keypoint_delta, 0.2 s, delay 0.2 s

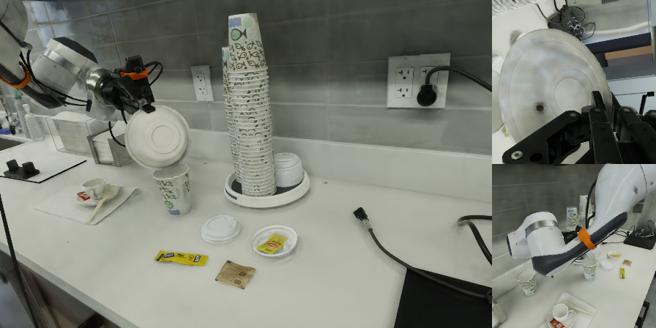R -240 154 723, 72 25 -64, 4 -95 -32, 10. Camera 417, -5 39 92, 99 12 0

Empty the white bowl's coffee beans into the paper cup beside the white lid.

R500505507502491498501499502
